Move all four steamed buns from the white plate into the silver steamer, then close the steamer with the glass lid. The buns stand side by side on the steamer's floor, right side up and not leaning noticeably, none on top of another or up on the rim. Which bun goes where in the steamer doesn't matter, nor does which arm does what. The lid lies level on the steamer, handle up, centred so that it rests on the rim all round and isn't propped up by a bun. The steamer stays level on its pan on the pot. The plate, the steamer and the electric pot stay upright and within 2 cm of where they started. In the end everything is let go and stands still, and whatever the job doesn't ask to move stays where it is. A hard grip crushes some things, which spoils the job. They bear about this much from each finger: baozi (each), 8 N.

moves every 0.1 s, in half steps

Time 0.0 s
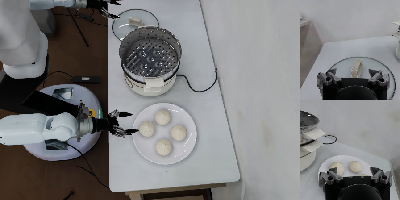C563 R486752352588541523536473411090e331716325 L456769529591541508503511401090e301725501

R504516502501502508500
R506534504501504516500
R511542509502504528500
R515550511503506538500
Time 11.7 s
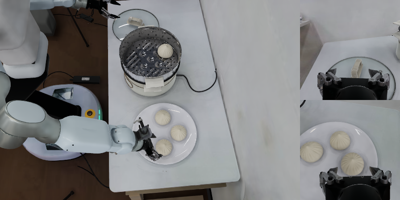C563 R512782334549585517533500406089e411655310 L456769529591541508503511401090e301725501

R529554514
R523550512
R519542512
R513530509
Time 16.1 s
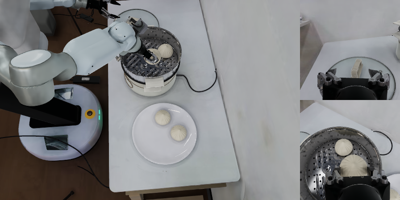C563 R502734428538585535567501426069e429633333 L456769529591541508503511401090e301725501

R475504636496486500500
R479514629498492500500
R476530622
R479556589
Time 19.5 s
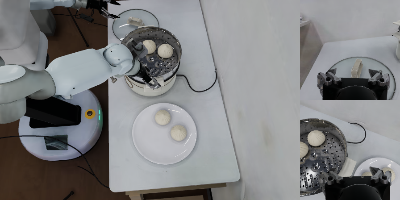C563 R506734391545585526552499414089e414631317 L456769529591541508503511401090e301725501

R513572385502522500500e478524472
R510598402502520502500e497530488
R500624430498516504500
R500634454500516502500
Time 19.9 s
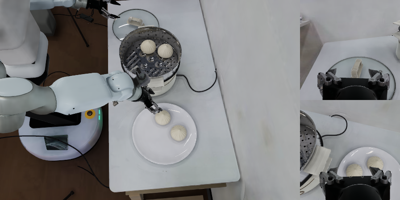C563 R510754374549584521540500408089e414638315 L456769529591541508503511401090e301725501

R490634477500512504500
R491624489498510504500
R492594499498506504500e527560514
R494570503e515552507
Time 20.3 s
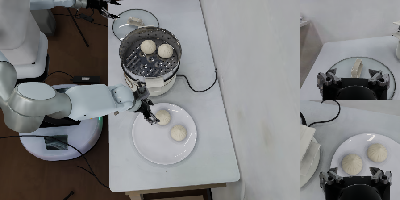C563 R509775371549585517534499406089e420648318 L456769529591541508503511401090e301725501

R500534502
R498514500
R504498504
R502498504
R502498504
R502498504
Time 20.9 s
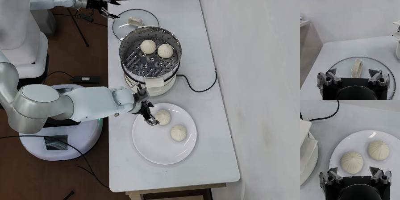C563 R508778371549586517534499406089e421651319 L456769529591541508503511401090e301725501

hold
hold
hold
R510518503
R519534508
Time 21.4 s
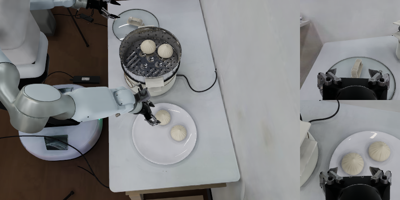C563 R510780372549585517533500406089e423652320 L456769529591541508503511401090e301725501

R525550510
R529556514
R525552512
R519544510e516540523
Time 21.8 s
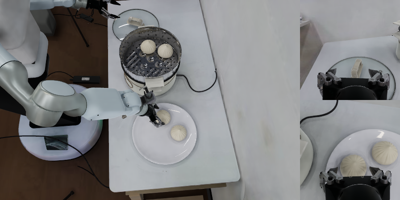C563 R516789374549585517534500406089e428658327 L456769529591541508503511401090e301725501

R513532507e509532515
R508524505
R504512502500500500482
R502502500500500500482
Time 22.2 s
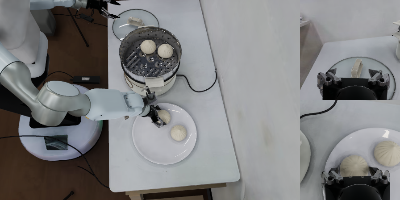C563 R517793375549586517534500406080e430662329 L456769529591541508503511401090e301725501

R500500500500500500487
R500500500500502500495
hold
hold
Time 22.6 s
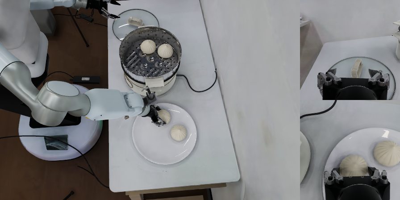C563 R517793375549586517533500406074e429662328 L456769529591541508503511401090e301725501

R500500500500500500507
R500484500
R500468500
R504432496
R504406494
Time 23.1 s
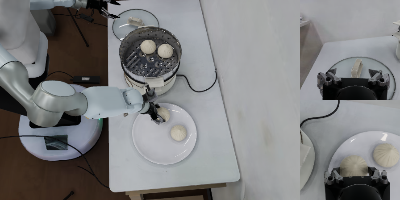C563 R516785375548586517534500406074e428658326 L456769529591541508503511401090e301725501

R508404495
R508418495e469474465
R506454497e478494476
R506482497
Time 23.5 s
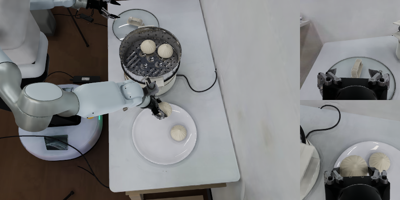C563 R518772375549585517533500406074e423653321 L456769529591541508503511401090e301725501

R498498496
hold
hold
R500500496
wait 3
R505482484
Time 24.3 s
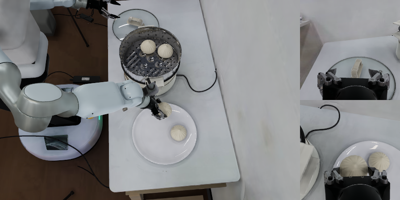C563 R517772374549586517533500406074e422652320 L456769529591541508503511401090e301725501

R509466469
R511428467
R508402473
R509376507502504498500
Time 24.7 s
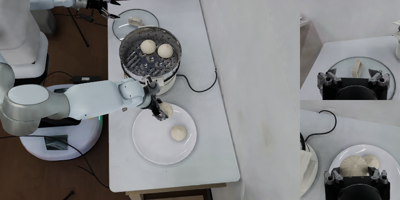C563 R518758369548587516532499405074e418646316 L456769529591541508503511401090e301725501

R507368535
R501384582502500496500
R500406604500502496500
R489442632
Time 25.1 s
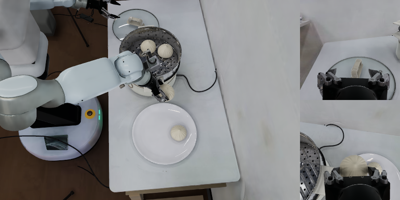C563 R518738383549586514528500404074e419639318 L456769529591541508503511401090e301725501

R490464644500498498500
R486486647
R484498649500498500500
R485516639
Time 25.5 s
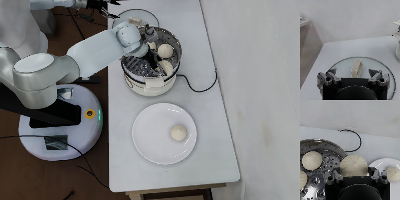C563 R516734411550585514527500404074e430637332 L456769529591541508503511401090e301725501

R485528631
R488554597
R490572573e538552553
R491582535e524558530
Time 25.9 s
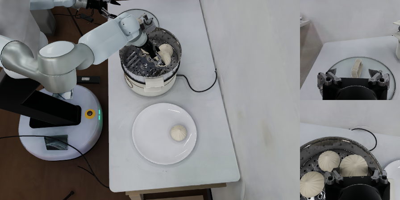C563 R515744428551585514528499404074e438643344 L456769529591541508503511401090e301725501

R491580515
R496566504
R496554502
R498538504
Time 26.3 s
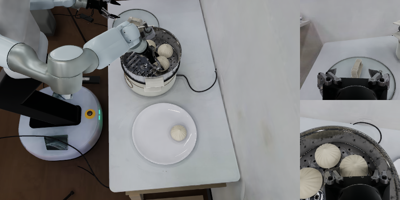C563 R514756429550585514528499404074e440650347 L456769529591541508503511401090e301725501

R496530502
R498516502500500500516e500518498
R498506502500500500516e498512496
R498502502502500502511
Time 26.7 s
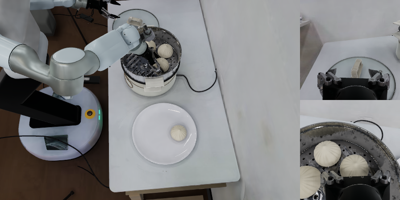C563 R514759429550585514528499404087e441652347 L456769529591541508503511401090e301725501

hold
hold
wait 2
R500486500
R500472500
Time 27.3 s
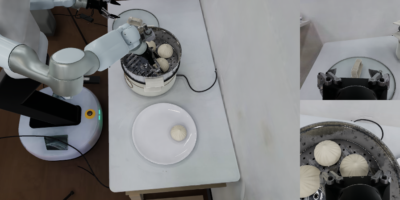C563 R513758429549586515528500404089e440651346 L456769529591541508503511401090e301725501

R504440500
R502418500
R509406483
R513406463e474468454
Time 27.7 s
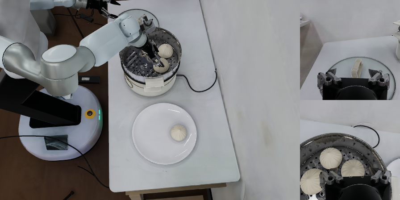C563 R514743427548586515529500404089e437645342 L456769529591541508503511401090e301725501

R521428419e459482432
R525450392
R527480368
R525494364500500498500
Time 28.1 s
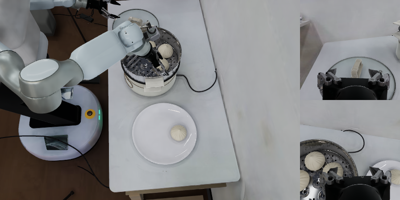C563 R518735407549586516531500405089e429643328 L456769529591541508503511401090e301725501

R523516361
R525528362
R521548369500502500500
R518564377
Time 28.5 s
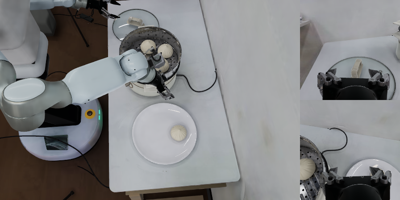C563 R523741382550585517532500405089e420646318 L456769529591541508503511401090e301725501

R513584387498500502500e485514485
R515594395e498516496
R510604406
R509612416498500502500
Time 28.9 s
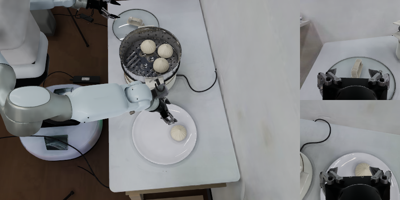C563 R527759363550585517533500405089e419651317 L456769529591541508503511401090e301725501

R503610434
R501602444
R501576464
R498558472
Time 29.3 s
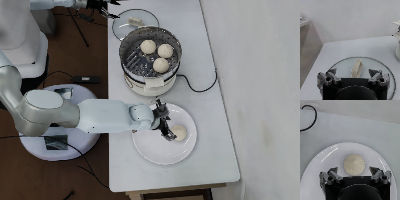C563 R528776353550585517532500405089e422658319 L456769529591541508503511401090e301725501

R501530488
R498514496
hold
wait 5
R510516503
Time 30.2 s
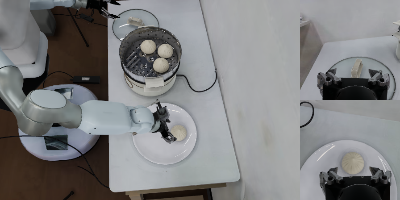C563 R528779352549585517533500405089e423660321 L456769529591541508503511401090e301725501

R518534505
R523548512
R527554516
R525548516
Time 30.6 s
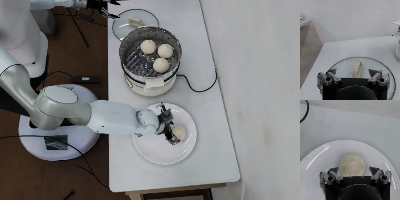C563 R533788353549585517533500405089e428666327 L456769529591541508503511401090e301725501

R521542514
R517528509
R511520507
R506508504500498500482
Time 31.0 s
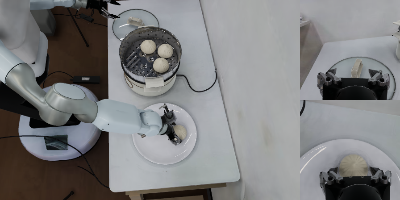C563 R536794354549585517533500406086e431671332 L456769529591541508503511401090e301725501

R502502504500498500482
R502498500500500500487
hold
hold
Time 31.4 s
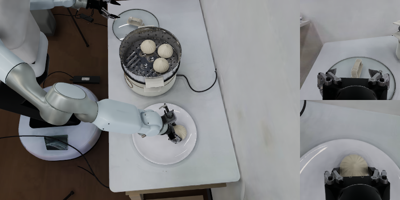C563 R536794355549585517533499406073e431671332 L456769529591541508503511401090e301725501

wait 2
R500490500
R500480500
R502456500
R500440498
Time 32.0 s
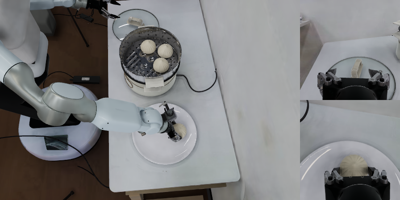C563 R535789356548586517534500406073e430667330 L456769529591541508503511401090e301725501

R499424508
R497420514
R496430520
R496444520
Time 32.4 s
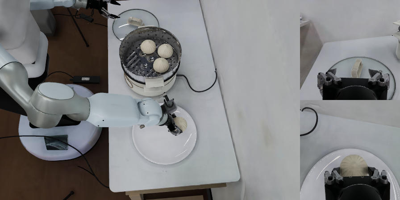C563 R534775359549586517533499406073e428659326 L456769529591541508503511401090e301725501

R497470512
R502488504
R500498496
hold
hold
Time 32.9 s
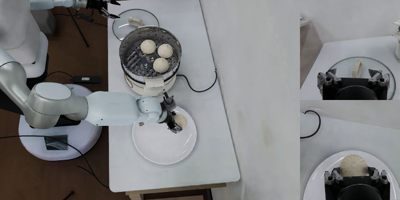C563 R534773360549586517534500406073e427657324 L456769529591541508503511401090e301725502

hold
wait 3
R497476508 L512502499499508512489
R493454513 L524502500496516524489
R488420529502496500500 L536486503498520526484
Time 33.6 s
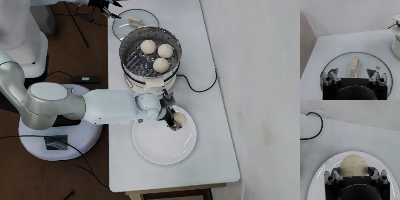C563 R532767361548586517534499406073e425654323 L459771528585553500495509401079e306725511

R481402539502494500500 L534490503498520528490e559494611
R475386556502492498500 L532490503498520528485e569486618
R466384569500492498500 L528496502500522530490
R459398589502490496500 L534500501498520526482
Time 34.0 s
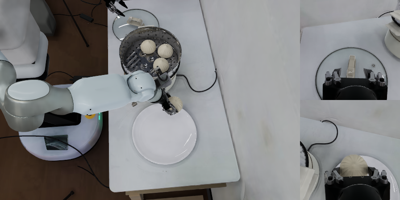C563 R526746373547586519538499408073e420645318 L465769528571569486479502402062e319718537

R452412600502488496500e486446499 L532510507502518524486
R439440609500490500500e499450510 L516514505503510514491e564414600
R436454615500488500500 L505508506504504504500e526452546
R429478627500486500500 L496508498
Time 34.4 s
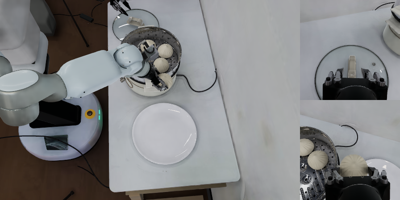C563 R514735394546586523544500410073e420637320 L468771528564574482473500404051e331702559

R432492625500488500500
R427500629500488500500 Le510468523
R427502627500490500500e540480553 Le514458531
R428518623500492502500e545486562 L498502504
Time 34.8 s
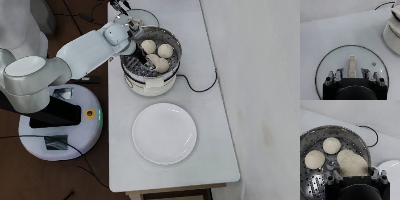C563 R501734419546585525548500412073e426635328 L468770529564575483473501404051e332697562

R435526613498492502500
R447554586500494502500 Le516458527
R459574563 Le521446534
R473586530 L500502506
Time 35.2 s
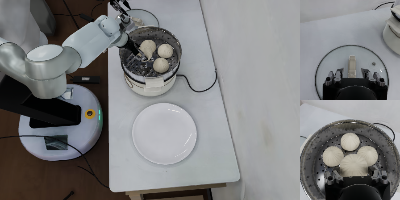C563 R493744434546585527550500414073e434638338 L468771528564575482473501404051e334692565

R485584511
R494570500e513552509 Le518460524
R494560500e510550505 Le522452526
R496542502 L498500506
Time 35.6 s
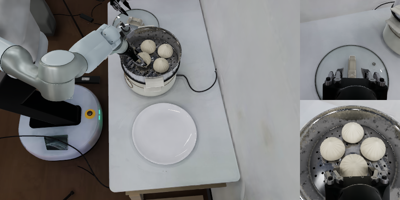C563 R492756434545585526551500414073e437646340 L468771528564575482473501404051e336688567

R496530500
R498516502500500500517
R498508502498500500517 Le519464518
R498504502500500500512 Le517468515
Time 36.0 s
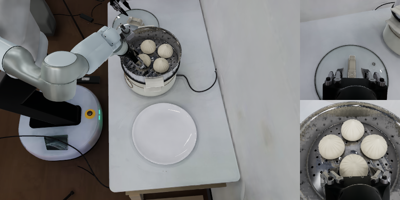C563 R492759435545585526550499414087e437648341 L468771529564575482473500404051e337685569

R498504502
R498504500
R498504500
hold
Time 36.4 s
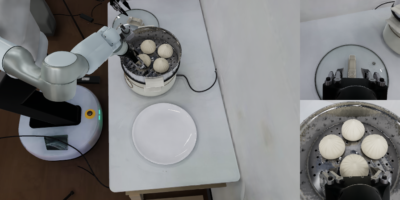C563 R491759435545585526551500414089e437648341 L468771529564575482473500404051e338684569

hold
hold
hold
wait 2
R500486500 L511516493
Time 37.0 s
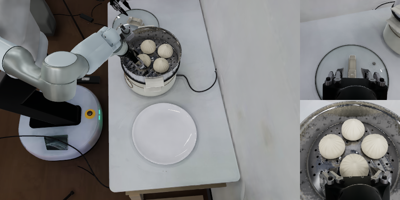C563 R491759435545585526551500414089e437648341 L468771529564575483473501404051e338685569

R500472500 L521530488
R502444500 L529542484
R502424502 L535546485
R505410490 L531540488e535532487
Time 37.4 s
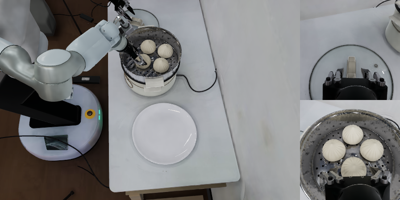C563 R491749434544586526551500414089e435643337 L474779525564574482473501404051e342695565

R504406476e467468457 L527534492e535516495
R507422436500504496500e448482429 L520524500
R506442406502506494500 L514518497
R504468382505512492500 L506510497500500500460
